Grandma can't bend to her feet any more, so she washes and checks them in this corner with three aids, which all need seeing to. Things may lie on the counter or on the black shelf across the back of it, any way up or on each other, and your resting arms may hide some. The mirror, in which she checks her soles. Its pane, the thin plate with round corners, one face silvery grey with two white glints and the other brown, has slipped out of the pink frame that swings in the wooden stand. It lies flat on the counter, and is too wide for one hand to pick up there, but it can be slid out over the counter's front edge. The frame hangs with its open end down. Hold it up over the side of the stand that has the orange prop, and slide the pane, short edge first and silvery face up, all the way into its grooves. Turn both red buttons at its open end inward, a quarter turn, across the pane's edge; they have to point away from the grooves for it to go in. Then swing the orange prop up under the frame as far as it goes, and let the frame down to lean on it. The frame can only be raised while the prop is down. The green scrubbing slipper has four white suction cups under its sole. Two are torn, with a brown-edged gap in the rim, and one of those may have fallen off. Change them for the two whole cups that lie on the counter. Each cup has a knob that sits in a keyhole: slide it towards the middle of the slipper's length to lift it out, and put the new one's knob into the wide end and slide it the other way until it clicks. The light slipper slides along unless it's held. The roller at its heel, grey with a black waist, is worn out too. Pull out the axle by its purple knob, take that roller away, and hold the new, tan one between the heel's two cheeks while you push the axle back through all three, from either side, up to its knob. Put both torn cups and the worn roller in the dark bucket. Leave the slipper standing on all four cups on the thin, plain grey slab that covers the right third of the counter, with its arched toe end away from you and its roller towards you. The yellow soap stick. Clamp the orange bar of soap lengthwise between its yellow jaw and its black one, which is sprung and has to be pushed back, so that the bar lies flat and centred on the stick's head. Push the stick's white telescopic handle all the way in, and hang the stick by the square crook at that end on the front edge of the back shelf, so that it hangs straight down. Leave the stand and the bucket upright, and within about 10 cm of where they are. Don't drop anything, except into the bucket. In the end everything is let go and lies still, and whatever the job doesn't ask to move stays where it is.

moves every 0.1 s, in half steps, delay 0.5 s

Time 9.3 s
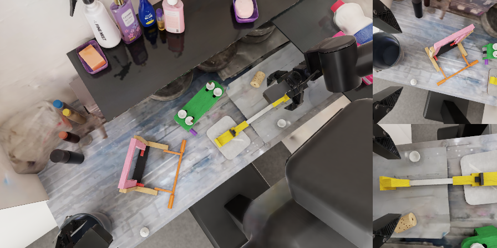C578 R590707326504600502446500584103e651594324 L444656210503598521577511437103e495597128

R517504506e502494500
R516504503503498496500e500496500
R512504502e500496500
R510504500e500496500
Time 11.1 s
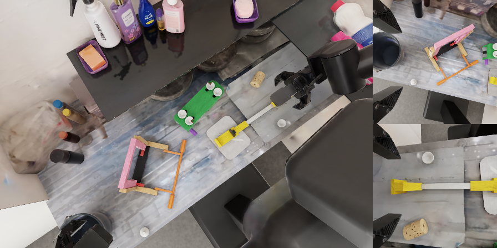C578 R600712329509599507443500582103e651591325 L444656210503598521577511437103e495597128

R499508496
hold
hold
hold
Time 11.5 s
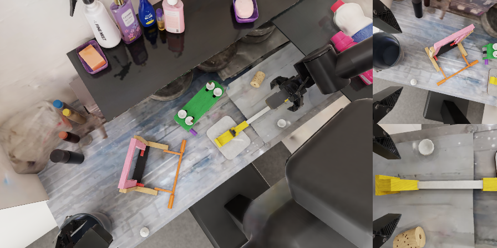C578 R602728331510599508442499582103e643596330 L444656210503598521577511437103e495597128

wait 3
R500500500500502500460 L500500500500500500463
R500500500500502500460 L500500500500500500463
R502500500500500500460 L500500500500500500468
R502500500500500500460 L500500500500500500483
R502500500500500500460
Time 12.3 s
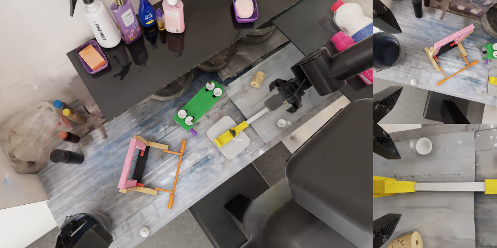C578 R602730330510599507442500582103e641598331 L444656210503598521577511437103e495597128

R502500500500500500460
R502500500500500500460
R504500501500500500468
R504500501500500500477
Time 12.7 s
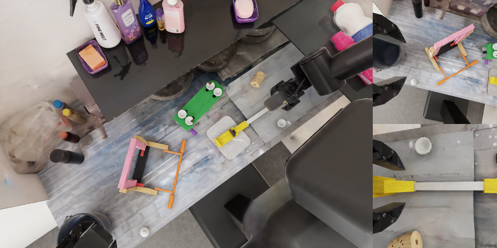C578 R602730330510599507443500582063e641598331 L444656210503598521577511437069e495597128

R504500501500500500477
R502500500500500500477
hold
hold
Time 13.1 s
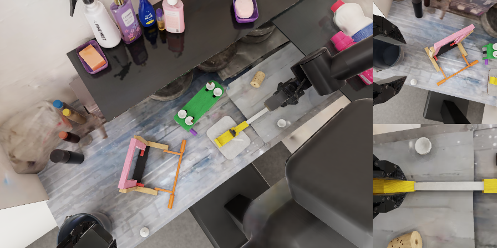C578 R602730330510599507442500582024e641598331 L444656210503598521577511437067e495597128

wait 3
L499500504e496500501
L499500514504502499500e491498502
L498500528508504500500e485498503
L496500540510506500500e476496505
L494498556515508499500e468494508
L496496569518510500500e461492510
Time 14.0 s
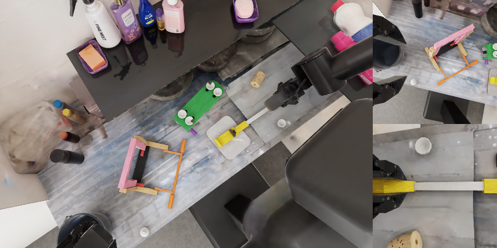C578 R602730330509599507442500582024e642597331 L444656210503598521577511437067e494597129

L497494581523510499500e456492513
L501492592525510497500e452492516
L503488601527510496500e445490521
L510482610530510494500e441490527
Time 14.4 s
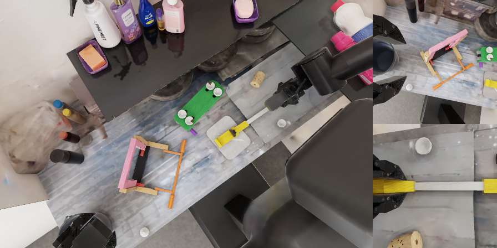C578 R602730330510599507442500582024e642597331 L443656216504596527575515435067e491597129

L511478615532508492500e439490530
L515472622535506491500e435490536
L517468624535504489500e434490541
L519462626535500487500e433490547
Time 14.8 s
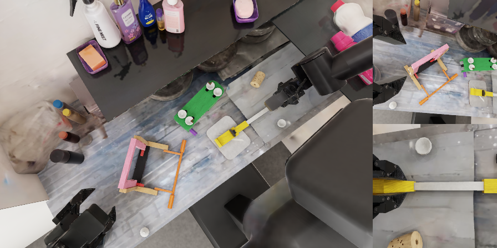C578 R602730330510599507442500582024e642597331 L442654234507590543571526434067e482595132

L517456626534496483500e434490554
L515454624535494481500e435490558
L511454623533490478500e436492562
L506458618530486476500e439492569
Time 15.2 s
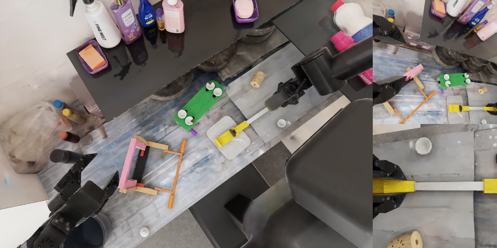C578 R602730330510599507442500582024e642597331 L444648259514576564570539440067e470593139

L501458615527482477500e442494572
L492466609525478477500e448496575
L487472603522476474500e453498580
L480486596516472473500e456498583
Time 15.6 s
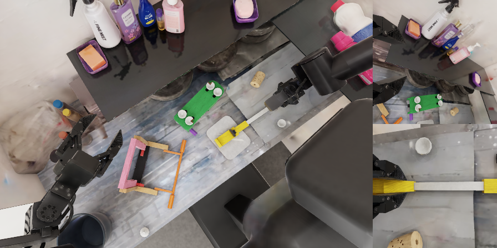C578 R602730330510599507442500582024e642597331 L447638285518554583578544455067e457591149

L475496591514470474500e462500584
L473504582509468475500e468500585
L468514575505466475500e472502584
L470526565503466476500e479504583
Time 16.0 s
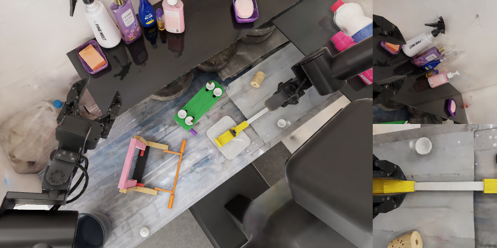C578 R602730330510599507442500582024e642597331 L444628308511532594590536477067e446590163

L470540555498466479500e485504583
L474548546494466480500e490504580
L476552536492466482500e492506576
L482556527491468486500e497506573
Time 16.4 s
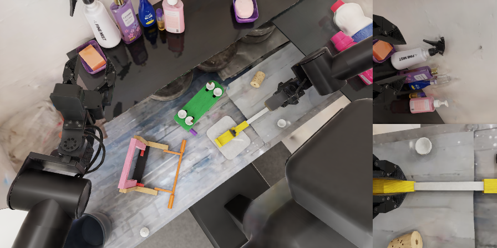C578 R602730330510599507442500582024e642597331 L437627325492523597598519504067e439590179

L486558519488468487500e500506569
L491556512488470487500e503506564
L494552507488474489500e505506556
L496550501488478491500e506506548
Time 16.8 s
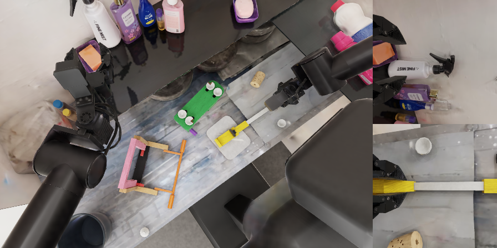C578 R602730330510599507442500582024e642597331 L429635335470527592595504530067e436591195

L498542498489480494500e507506542
L501536496491482496500e507506536
L503530496493486496500e506504530
L503522496493490496500e504502521
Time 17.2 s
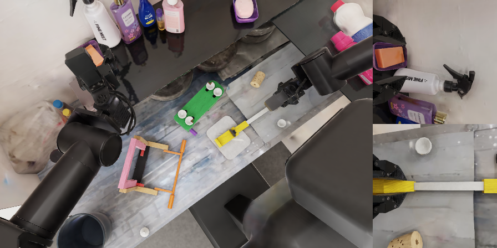C578 R602730330510599507442500582024e642597331 L425645338452537580585498552067e436592208

L501512496496494499500e502502511
Le501500504
hold
hold
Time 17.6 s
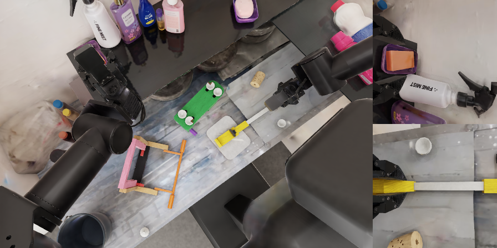C578 R602730330510599507442500582024e642597331 L424653337443545569577499564067e437593216

hold
hold
hold
hold
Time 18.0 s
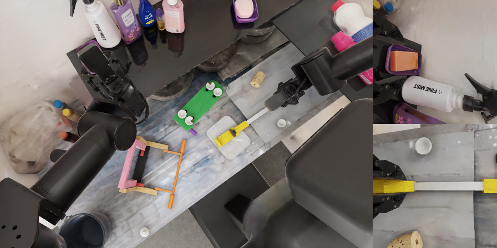C578 R602730330510599507442500582024e642597331 L424656336441547566575500567067e438593219

hold
L489510514e503504513
L469528539e511514537
L466536544498498500500e514518542
L483524523e509512526
L500508508
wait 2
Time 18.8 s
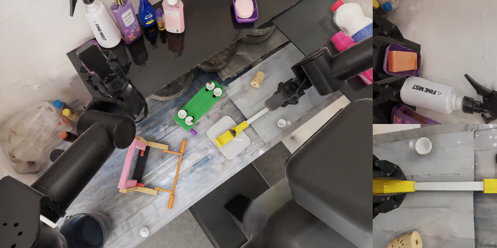C578 R602730330510599507442500582024e642597331 L422657339441546566575500567067e438593220

hold
L497506505500500500488
L492508511500500500488
L491510512500500500491
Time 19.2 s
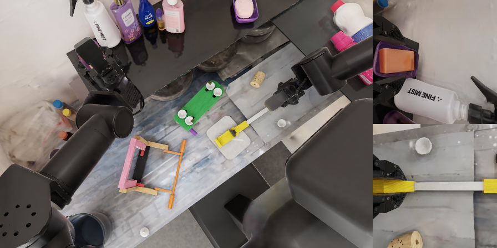C578 R602730330510599507442500582024e642597331 L419660343440547565574501568067e440595225

L491508512
L494506507500500498460
L498506500500500498460
L500504498500500500460
L500504498500500500460
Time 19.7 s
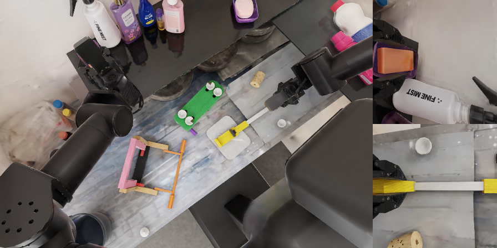C578 R602730330510599507442500582024e642597331 L418661344440547565574500568057e440596226

L500504498498500500460
L500494498
L500482498
L500462498
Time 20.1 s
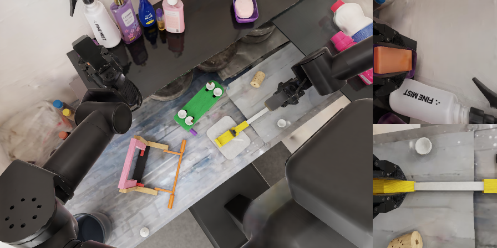C578 R602730330510599507442500582024e642597331 L417661346440547565574500567050e441596227

L496444499
L507426485
L519418469
L515444479
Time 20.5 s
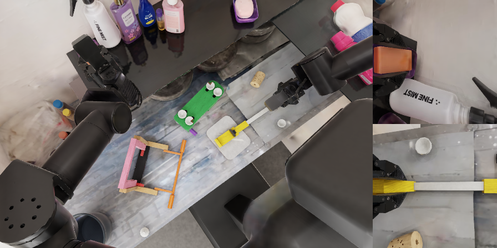C578 R602730330510599507442500582024e642597331 L417661345441548565574500567050e440595226

L501472494
L498494498
L498496498
L498496500
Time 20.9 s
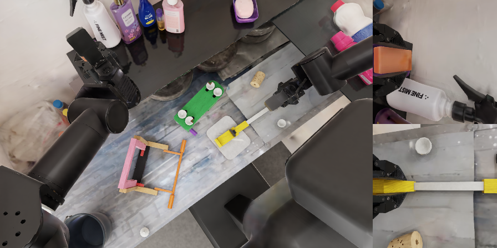C578 R602730330510599507442500582024e642597331 L419652343441548564574501567050e439591224

L498496500
hold
L498496500
L498496500
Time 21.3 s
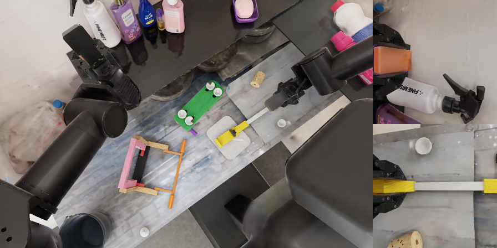C578 R602730330510599507442500582024e642597331 L420647341441547565574500567050e438588220

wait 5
L505500495500504502490e499498496
L520504484499510506490e495494483
L541512468496520509490e492488468
L566520450494528511490e491480453
L584524432492532511490e490476441
L605528416492536507490e492478431
L624526405493538503490e496480423
L637518400497538495490e498484422
L644504406500536490490e502490423
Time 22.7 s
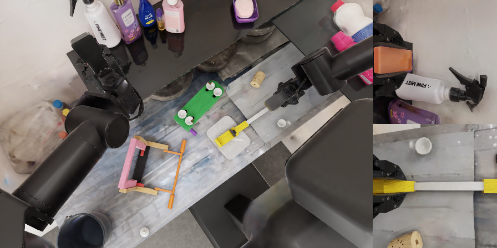C578 R602730330510599507442500582024e642597331 L426648337445546570580505559050e437587216

L639490413503530486490e505496429
L625480428503524486490e506500442
L599476447505518487490e507502457
L563480470504512491490e504502472
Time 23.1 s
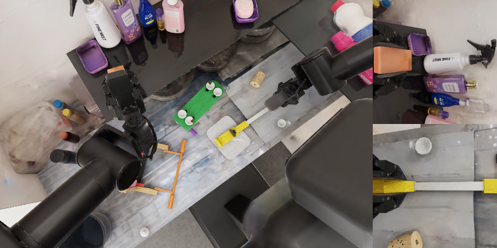C578 R602730330510599507442500582024e642597331 L449653320463547580593511536050e436583203

L525492487501504496490e502500488
L505498497
hold
hold
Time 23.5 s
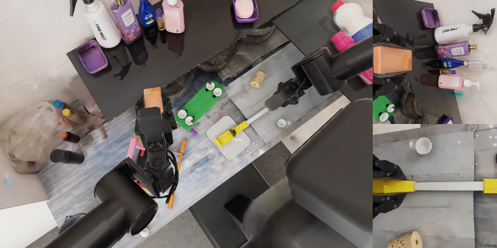C578 R602730330510599507442500582024e642597331 L476651304484548586599503516050e437582190

hold
hold
L505512503498504502490e498500508
L516546510495516505490e495502532
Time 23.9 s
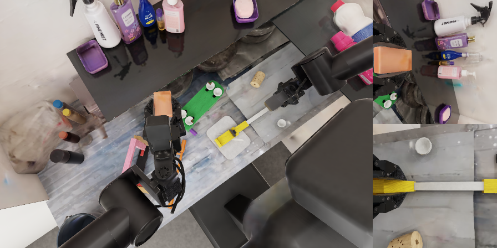C578 R602730330510599507442500582024e642597331 L481650302488547587599500513050e437582189

L534590515490532510490e492506568
L559638512483544513490e491516600
L589670504479558512490e499536624
L627688488478568510490e512560637
L652692468478574506490e528580639
L679682447480578500490e544596632
L679658433482572496490e558602612
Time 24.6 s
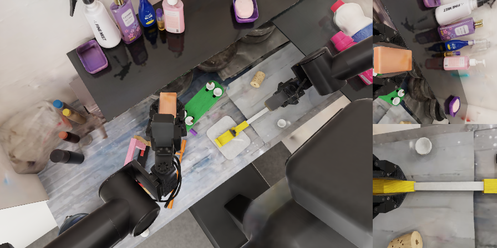C578 R602730330510599507442500582024e642597331 L486661304500550587600506497050e436584196

L670626429487562493490e563598589
L640590437491548492490e558580563
L593552458495528495490e539552537
L543520482498510498490e519524516
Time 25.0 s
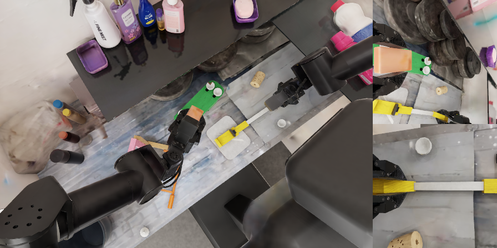C578 R602730330510599507442500582024e642597331 L511696302535562570586508449050e439595221

L513504497
hold
hold
hold
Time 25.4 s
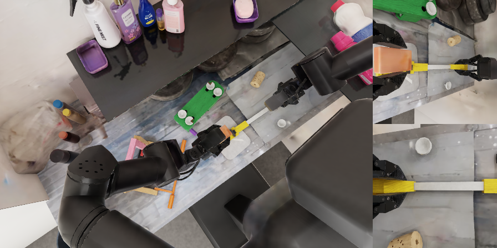C578 R602730330510599507442500582024e642597331 L539718289560565546560501420050e449610237

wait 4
L500512498e504510501
L500532498e511524498
L501538494e513530497
L503522495e507518497
L504506499
hold
